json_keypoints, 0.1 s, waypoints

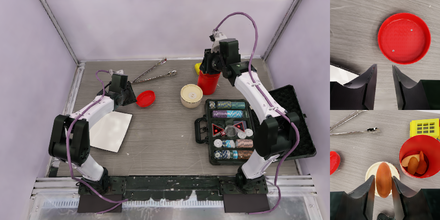R 463 -153 262, 76 34 -55, 28 -94 -19, 23. L 397 191 110, 66 -9 -75, 19 -94 28, 22. Camera -167 5 971, 50 2 -87, 0 -100 -3
{"right": {"points": [371.6, -194.8, 327.6, 457.0, -133.1, 266.2, 469.4, -173.8, 257.8]}, "left": {"points": [318.4, 202.5, 199.3, 401.1, 171.2, 115.5, 393.2, 211.0, 103.6]}}

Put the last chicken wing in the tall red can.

{"right": {"points": [351.9, -233.8, 322.7, 443.2, -203.6, 250.3, 447.0, -223.2, 249.7]}, "left": {"points": [326.5, 199.2, 193.0, 406.3, 181.9, 102.6, 392.1, 220.3, 92.5]}}
